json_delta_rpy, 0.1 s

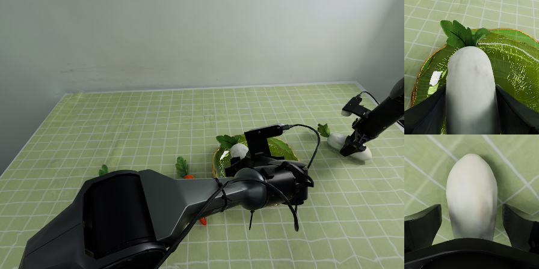R 431 -439 30, 13 11 -98, -69 72 -1, 75. L 337 -87 85, 71 12 -70, 19 -98 3, 48. Camera -2 16 535, 70 2 -71, -1 -100 -4

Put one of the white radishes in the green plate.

{"left": {"position": {"x": -1.0, "y": -0.2, "z": -2.5}, "grip": 0.05}}
